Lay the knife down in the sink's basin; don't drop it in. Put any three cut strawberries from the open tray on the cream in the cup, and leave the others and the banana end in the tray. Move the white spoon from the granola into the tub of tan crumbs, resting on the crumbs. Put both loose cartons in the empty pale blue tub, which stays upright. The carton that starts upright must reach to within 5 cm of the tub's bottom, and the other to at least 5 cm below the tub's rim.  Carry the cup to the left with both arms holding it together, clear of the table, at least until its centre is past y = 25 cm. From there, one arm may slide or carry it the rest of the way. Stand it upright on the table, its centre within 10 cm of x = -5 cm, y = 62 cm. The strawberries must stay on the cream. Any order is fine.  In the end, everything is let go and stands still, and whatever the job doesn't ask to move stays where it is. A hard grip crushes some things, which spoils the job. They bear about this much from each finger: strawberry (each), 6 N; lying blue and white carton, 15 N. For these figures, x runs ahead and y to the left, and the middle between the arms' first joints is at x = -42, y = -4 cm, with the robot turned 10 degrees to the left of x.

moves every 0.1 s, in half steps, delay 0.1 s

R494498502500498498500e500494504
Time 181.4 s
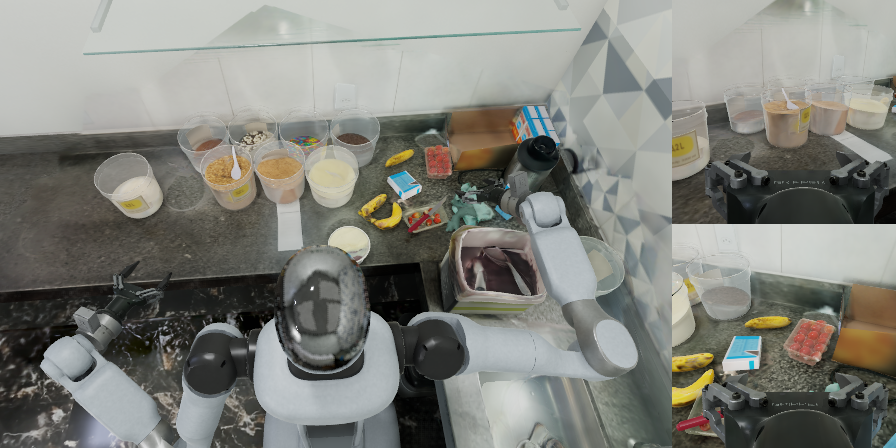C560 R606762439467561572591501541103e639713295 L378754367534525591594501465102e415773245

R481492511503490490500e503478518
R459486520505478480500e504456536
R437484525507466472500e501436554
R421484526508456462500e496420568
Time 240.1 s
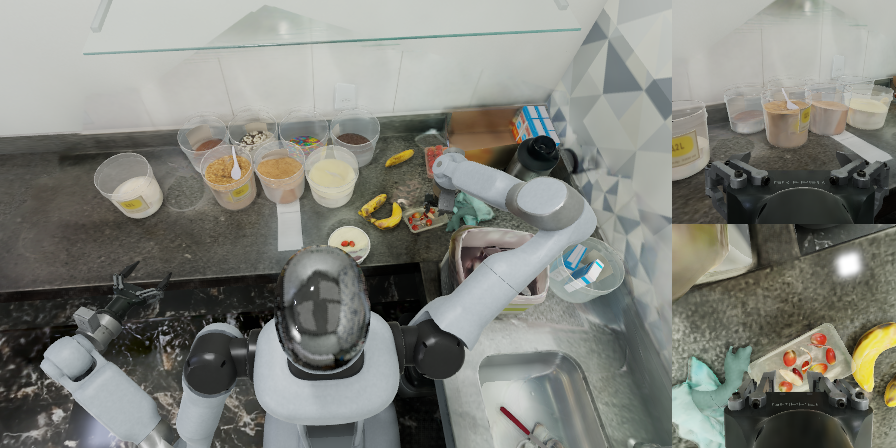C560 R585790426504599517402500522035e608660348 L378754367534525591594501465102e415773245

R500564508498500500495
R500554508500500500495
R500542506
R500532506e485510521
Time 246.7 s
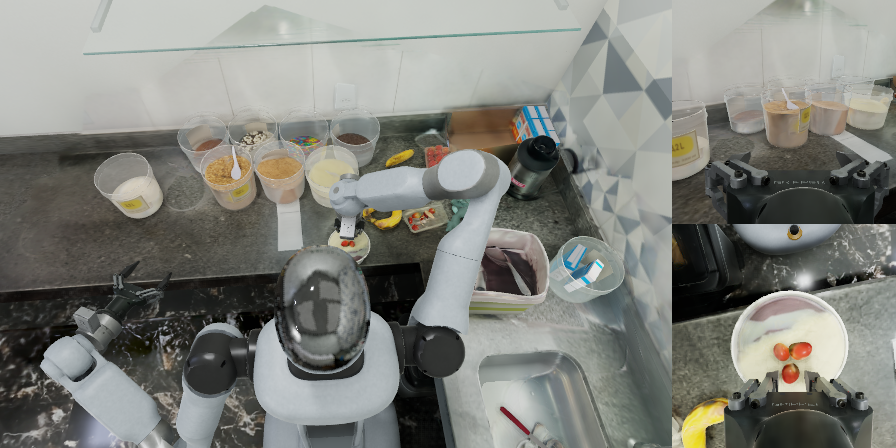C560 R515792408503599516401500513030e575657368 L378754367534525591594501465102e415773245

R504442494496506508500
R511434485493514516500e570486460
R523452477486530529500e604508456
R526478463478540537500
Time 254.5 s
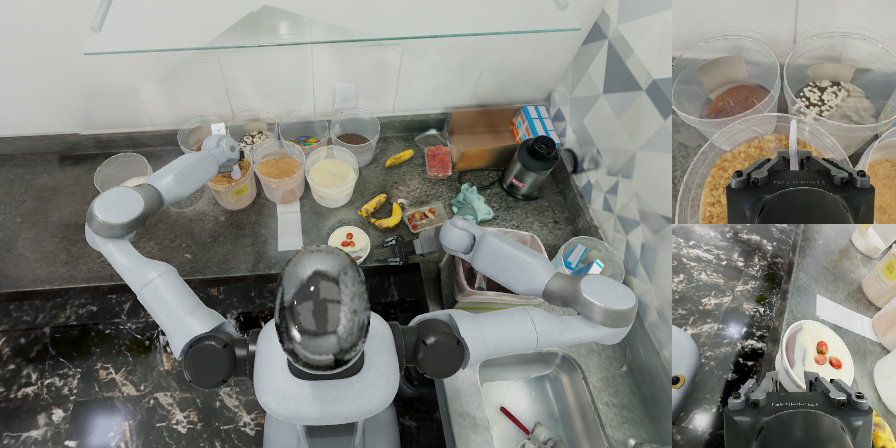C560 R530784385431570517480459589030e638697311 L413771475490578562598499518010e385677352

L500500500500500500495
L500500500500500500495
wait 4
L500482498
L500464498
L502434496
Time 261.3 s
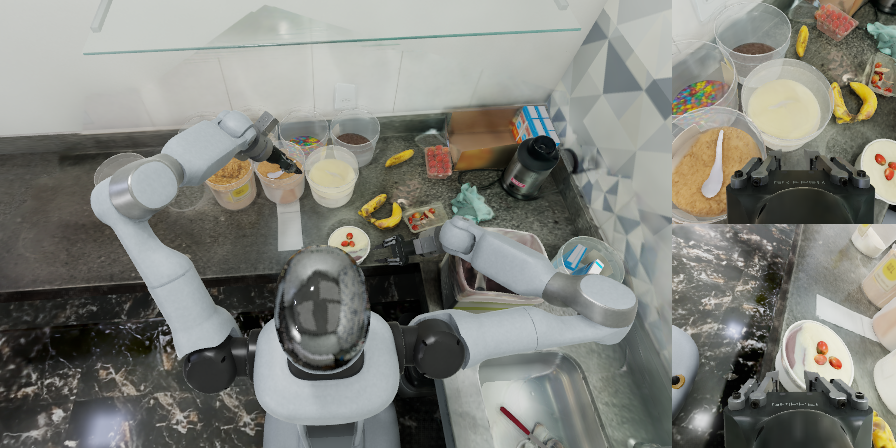C560 R530784385431570517480459589030e638697311 L478749439550582527564486424028e411643345

L562518393493502490500
L564520392493502488500
L559540405493502488500
L552560417493504488500
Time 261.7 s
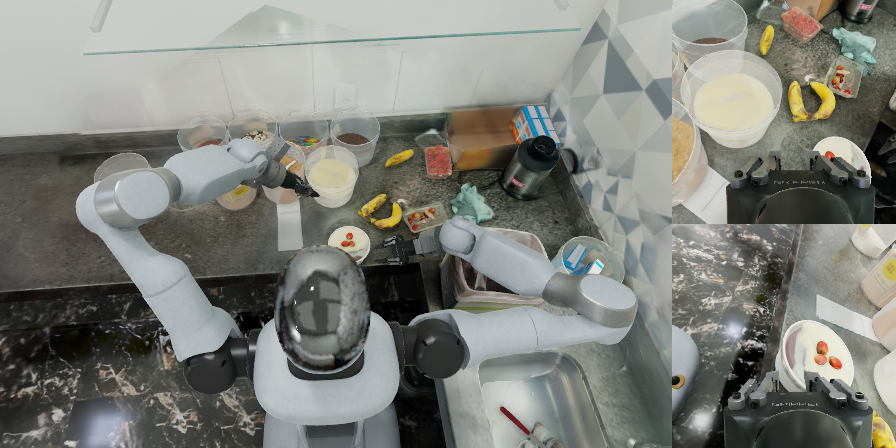C560 R530784385431570517480459589030e638697311 L489752422555580524562480424028e410639340

L533580438491502488500
L522588457493502490500
L514592469495500490500
L511592473495500490500
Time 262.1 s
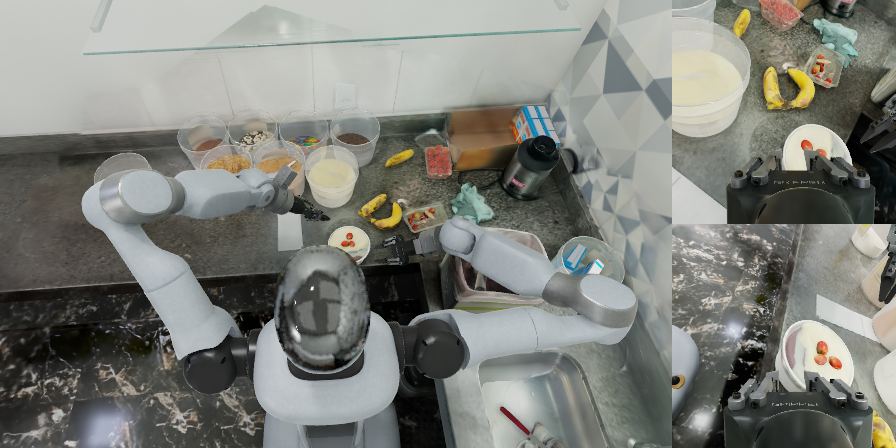C560 R530784385431570517480459589030e638697311 L496767411562576521559473424028e408645345

L505572482496500494500
L503550488496500496500
L502522498
L498506502
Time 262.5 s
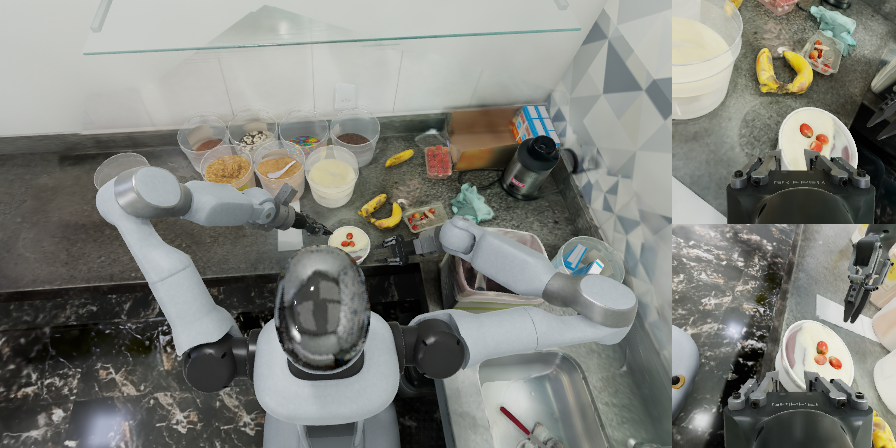C560 R530784385431570517480459589030e638697311 L498780407565573518557468425028e407652353

L498498506
L498498504
L498498504
L498498504
L500498504
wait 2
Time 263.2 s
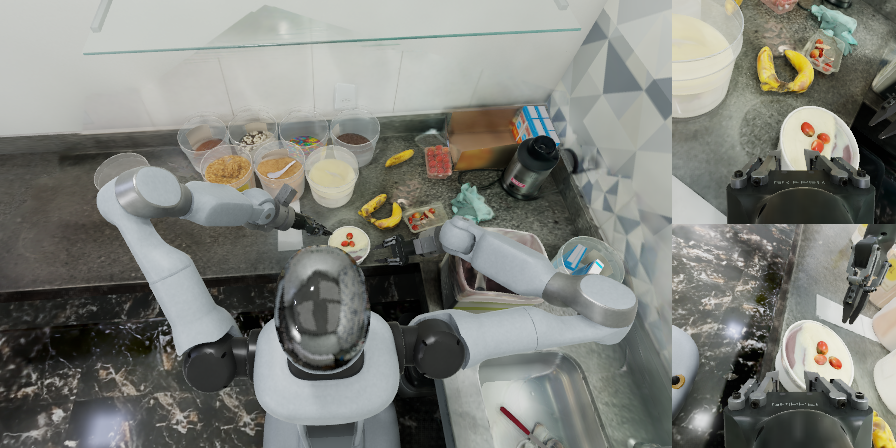C560 R530784385431570517480459589030e638696313 L498781408565573519558468425028e408654354

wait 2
R480504495 L509508512
R461510490 L517518523
R439518479500498500492 L528532533500500502494
R427522478500498500492 L534538538500500500494
R445530481498496500494 L525538523
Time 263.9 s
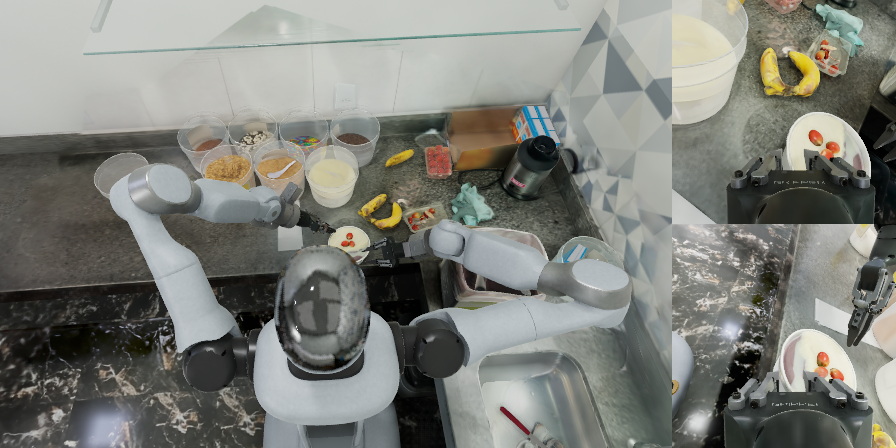C560 R519787384431570519482458589024e635691321 L503786414565573519558468425024e411657359

R469538490 L512534507
R488536503 L508530498
R496530504 L508528494e493526512
R500516504500500498478 L504516496500500502478e490518507
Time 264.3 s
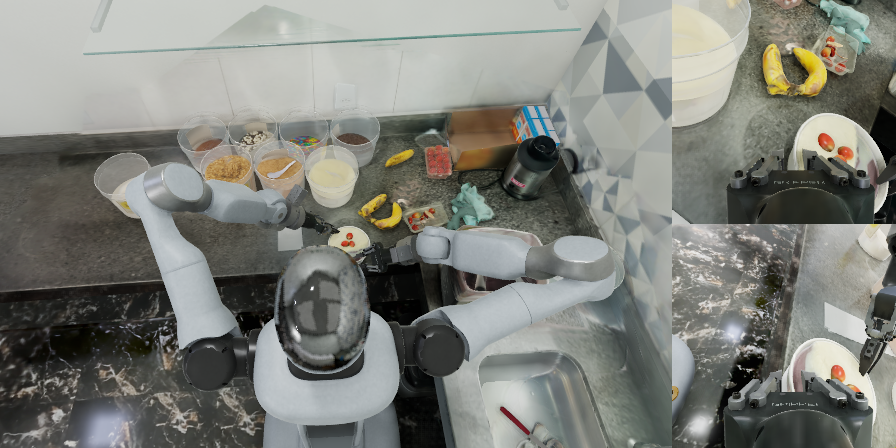C560 R515793383430570517480459589023e632689331 L505792414565573519558468425023e414662363

R500506502500500498478 L502504498500500500478
R500500502500500500488 L500502498500500500488
hold
hold
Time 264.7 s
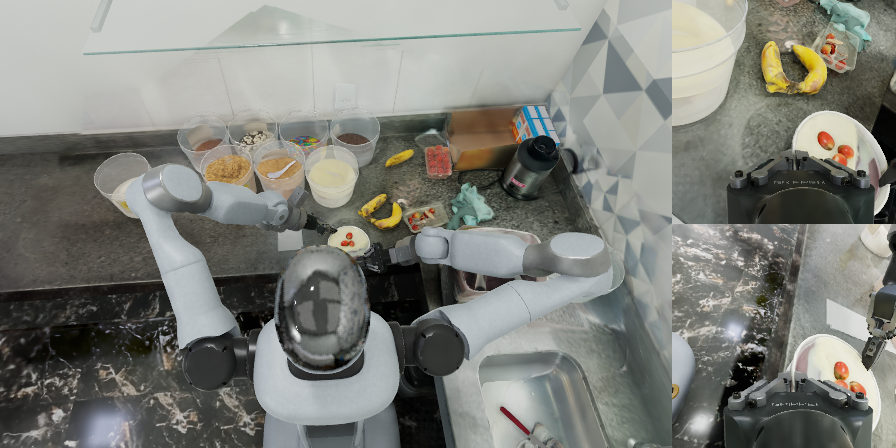C560 R515794384431570517480459589005e631688332 L505793414565573519558468425004e412663363

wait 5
R498486500 L498488498
R496470500 L498472498
R488450505 L488450503
R482438507 L482438505
R452450507504494500496 L450450503502496500497
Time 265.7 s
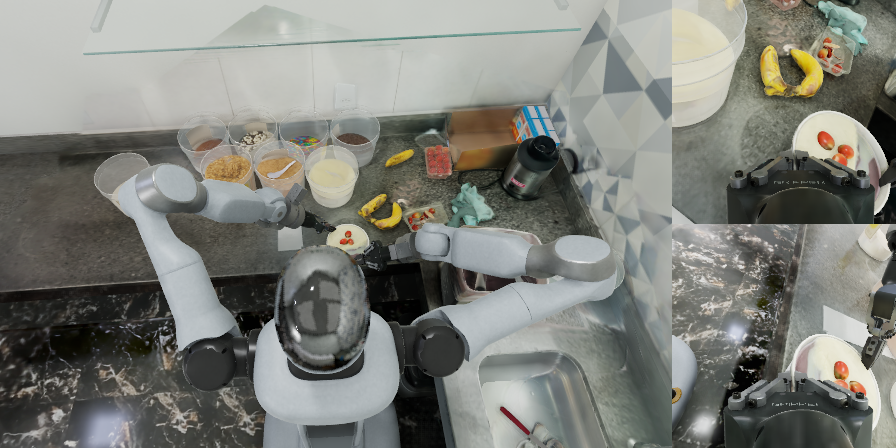C560 R513786383431570516480460589005e630686333 L503785414565574519558468425004e409659358

R426468506504490500496 L420468500502492500497
R410484501502488500496 L400486495500490500497
R404494501502488500496 L394494496500488500497e427500446
R400498503502486500496 L390498498500488500497e427504444
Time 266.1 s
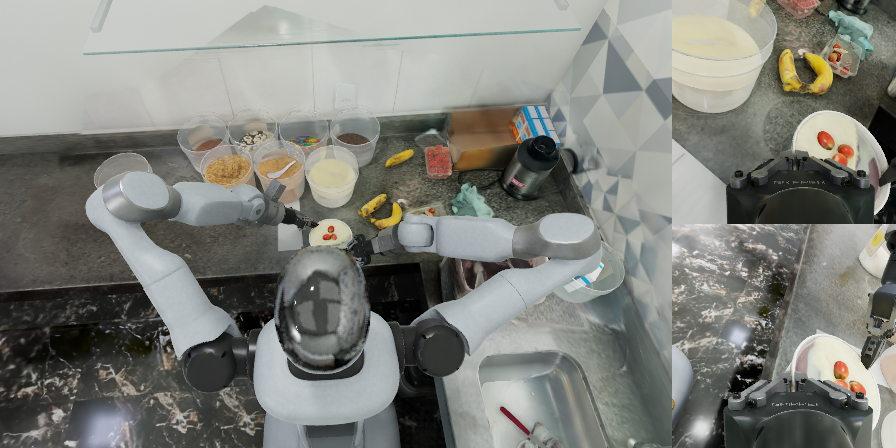C560 R496782384430570512474459588005e621681346 L484781413564573523563468429004e398656349

R400498503502486500496 L390498498500488500497
R402498505502488500496 L392496500500488502497
R402498505502488500496 L392496498500488502497
R400498505502488500496 L392496500502488500497
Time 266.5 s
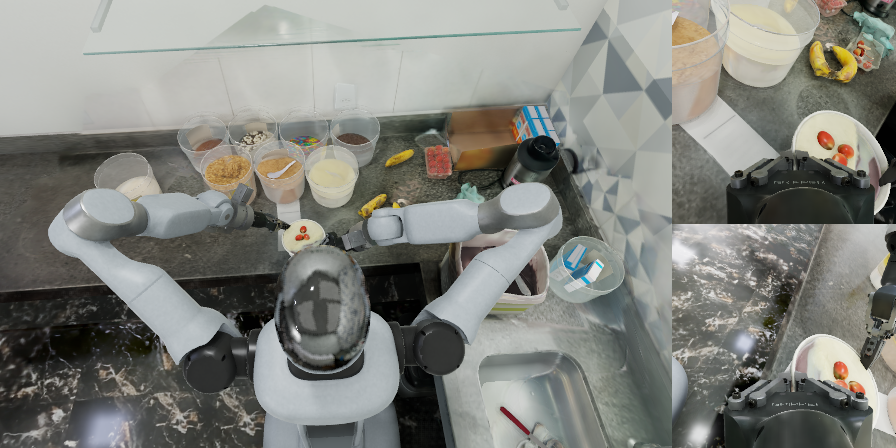C560 R479782384429570506467459585005e606679361 L464781412562574528568467434004e386657338

R400498505502488500496 L392496500502488500497e449512437
R400498507502488500496 L390494502502488500497
R400496509502488500496 L390492504502488500497
R400496509502488500496 L390492504502488500497
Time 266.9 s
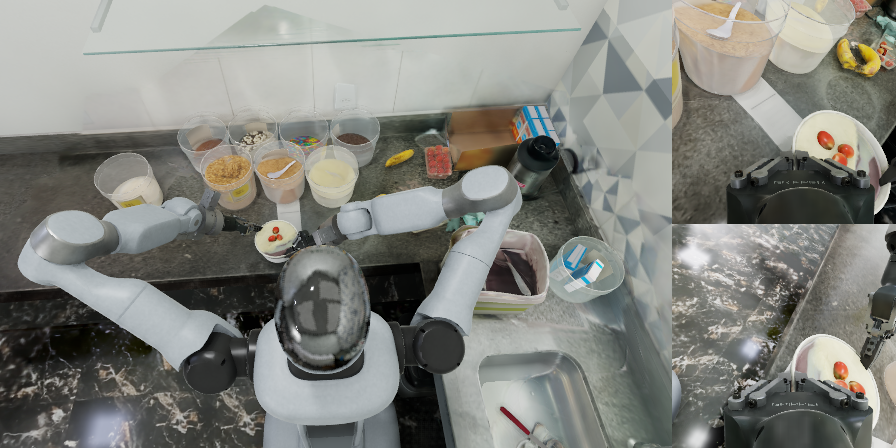C560 R456782384429570499459460582005e586680374 L439782411559573533574467441004e376659325

R398496509502488502496 L390492504502488502497
R400498509502488502496 L392494504502488502497
R402500509502488500496 L394494504502488500497
R428520508502492500497 L424514504502492500497
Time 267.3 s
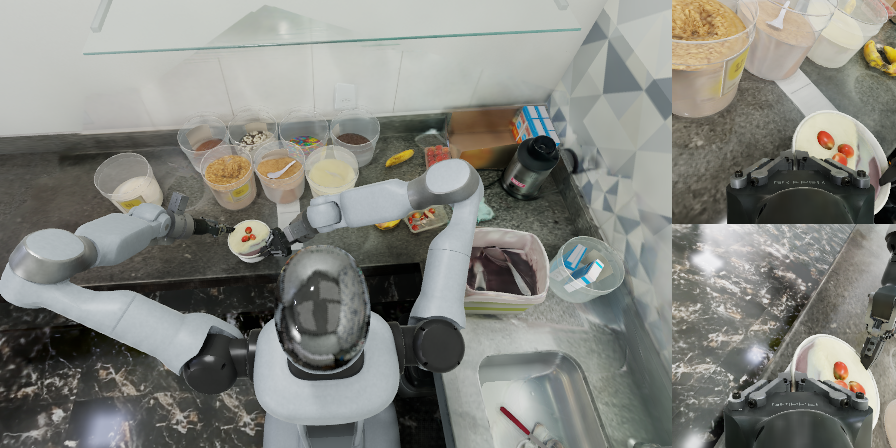C560 R439783384429570493453460578005e571683381 L420782410556574538578468447004e372661318

R454540508 L452534509
R476546503e487558515 L478542505
R488540503e501560510 L488536507
R494528504 L496524506
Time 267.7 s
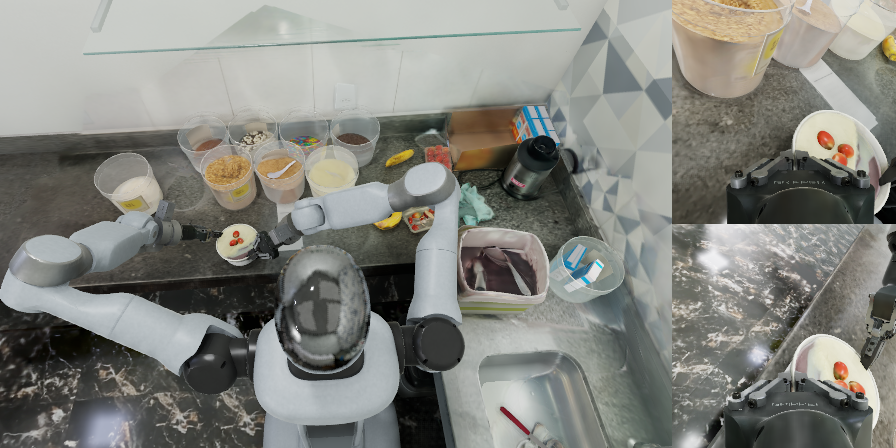C560 R431790385430571492450459577005e562690384 L411790410555574539580468449004e369665318

R496520504 L498514508
R496508506 L500504508
R498502502e504514502 L500500506
Re506512500
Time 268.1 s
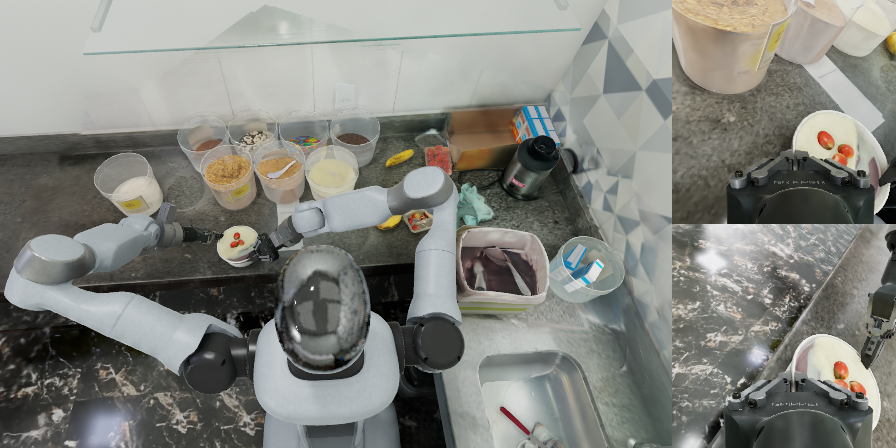C560 R430794386429570492451459577005e563695385 L411793411555573540580468449004e368668320

hold
hold
hold
R500500498500498500519
R500500498500498500519
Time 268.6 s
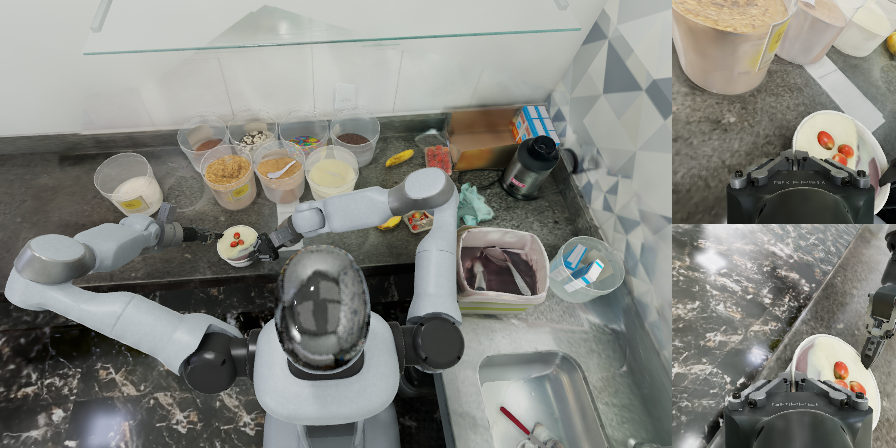C560 R430794386429570492451459577006e563697385 L411793411555573540580468449004e368668320

R500502500500500500514
hold
hold
hold
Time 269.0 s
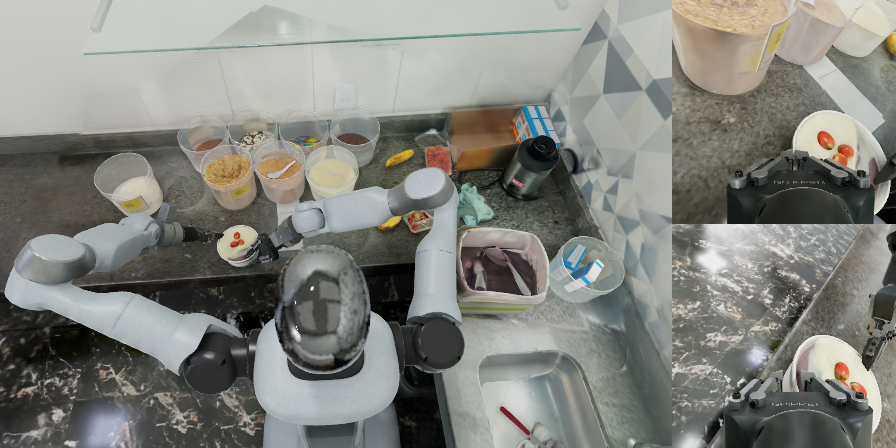C560 R430794385429570492451459577021e563696385 L411793411555573540580468449004e368668320

hold
R504484496
R506468492
R518440491
R528424493e549470487
R538410498e563464481
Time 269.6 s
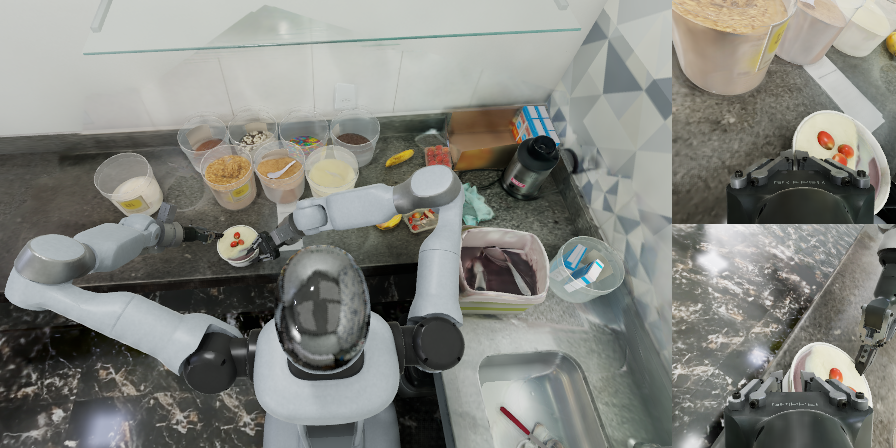C560 R433786384429570492451459577021e567692383 L411793411555573540580468449004e368668320

R544404498
R559404509496504502500 L484500499500498500497
R571410516494508502500 L470500500500496500497
R592424533488516503500 L444500501500492500497
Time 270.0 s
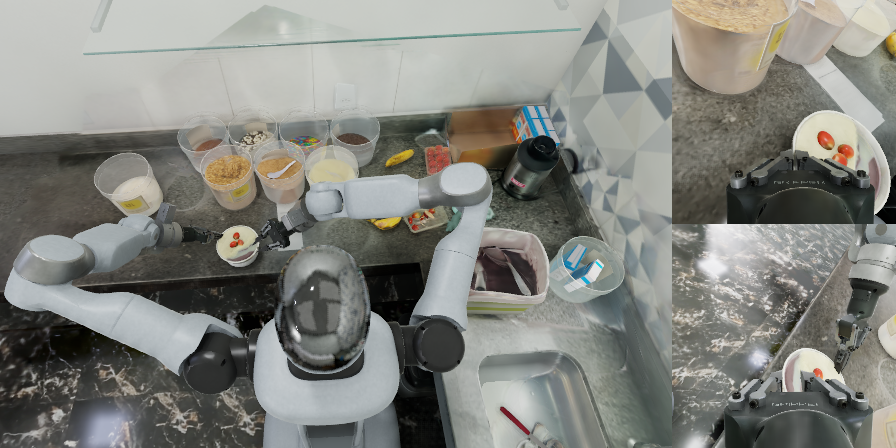C560 R443768385429570492452461579021e581684378 L409793410555573540580468449004e368668319

R604436541482522503500 L426498504500490502497
R613446550478526503500 L414498505500488502497
R613450550478524503500 L414500505500488502497
R615452552478526503500 L414500505500488502497
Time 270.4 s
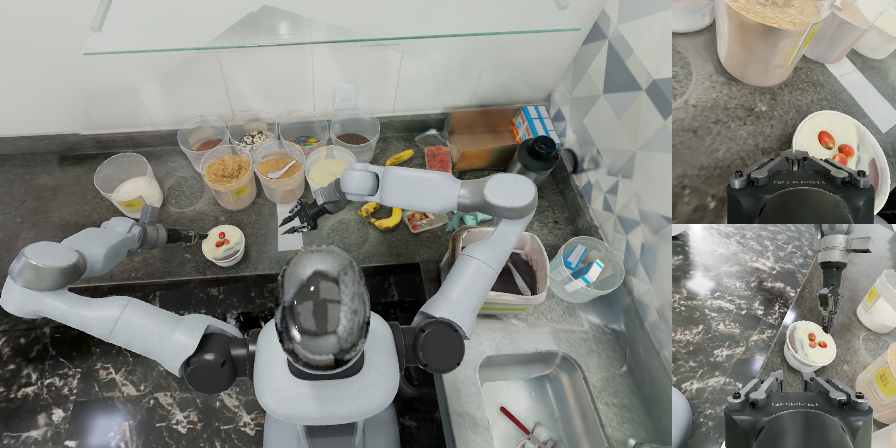C560 R467754393426567493467473591021e603682365 L394793410552573544583467455004e366670316

R615450556478528503500 L414498505500490502497
R603456551482524503500 L412498503500490502497
R589462545484520503500 L412498505502488502497
R562474531488514503500 L414498505502488500497
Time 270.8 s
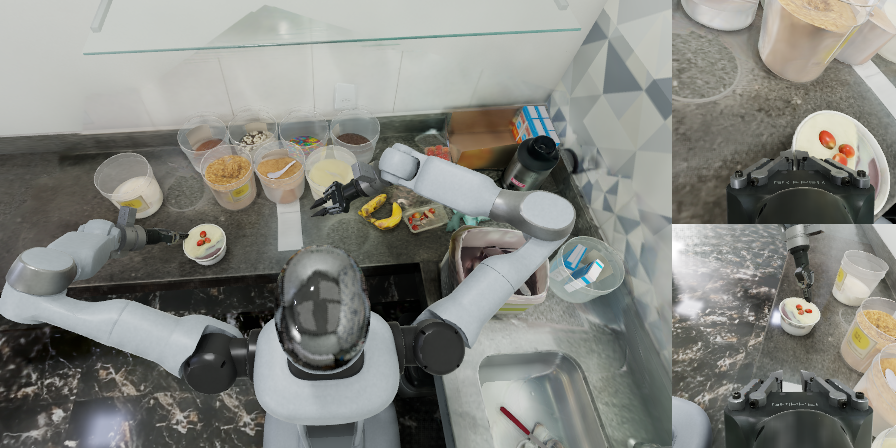C560 R486746401424565495482485597021e615682355 L380793411549574546586468460004e365672314

R543482524492510502500 L414500505500488500497
R521492509496504500500 L412498505500488502497
R508496508e502490494 L412498503500490502497
L414498503502490502497
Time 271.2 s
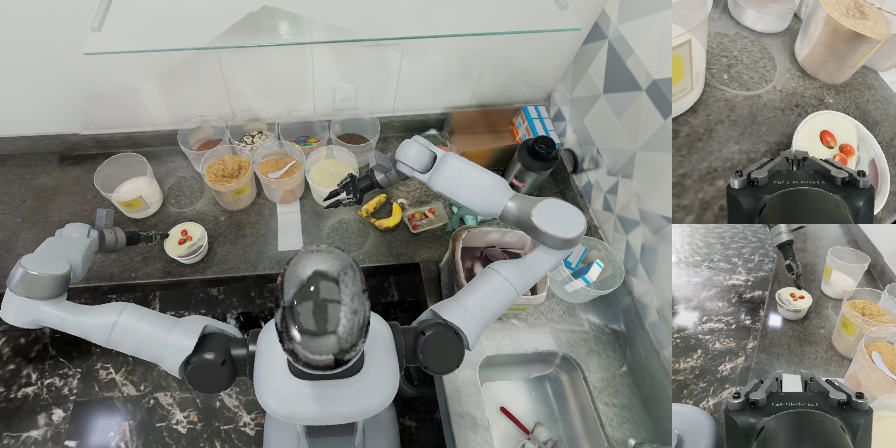C560 R493742405423564497487490599021e619683350 L364793411546573550588467467004e363676314

L412498505502488502497
L414498505500488502497
L414498505500488502497
L416498502500490502497
